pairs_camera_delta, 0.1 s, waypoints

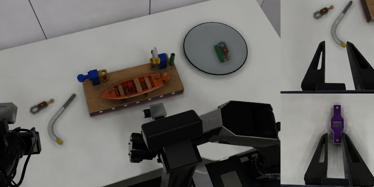R 47 101 946, -15 -29 94, 97 -21 9, 22. L -285 92 755, -3 -31 95, 100 -5 1, 34. Camera 902, 0 -45 -89

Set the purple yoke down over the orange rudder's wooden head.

R: position x=+1 y=-1 z=+2 rotation rx=+0.0 ry=+0.1 rz=+0.0 grip=-22 | L: position x=+0 y=+0 z=+1 grip=+1
